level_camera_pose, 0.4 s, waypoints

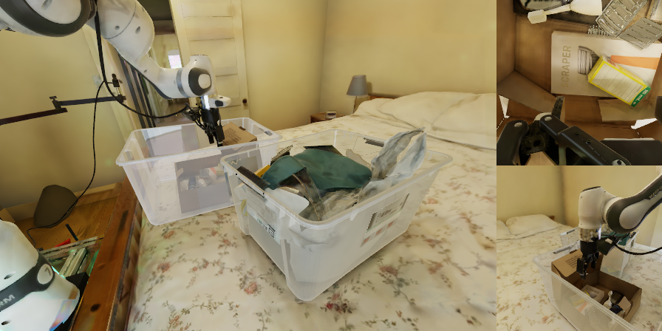R -164 308 814, 3 100 1, -53 1 85, 89. Camera 431, -4 45 89, 100 8 0
R459577453503600501447501585089

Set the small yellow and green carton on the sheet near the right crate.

R451579452508600505416504554065
